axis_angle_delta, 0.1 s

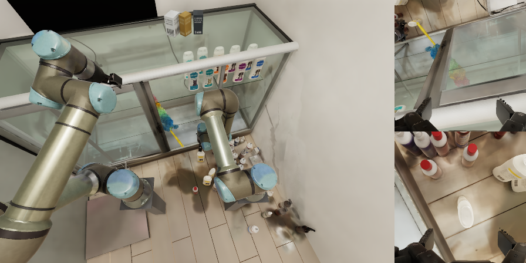R 446 -75 308, -1 0 -100, -98 21 1, 87. L 377 355 1097, 45 -1 -89, 2 100 -1, 88. Camera -197 1 1631, 52 -3 -86, -5 -100 1

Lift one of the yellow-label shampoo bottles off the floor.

right position: -0.9 -0.2 -5.4; rotation: 0.00 -0.02 1.00 6.9
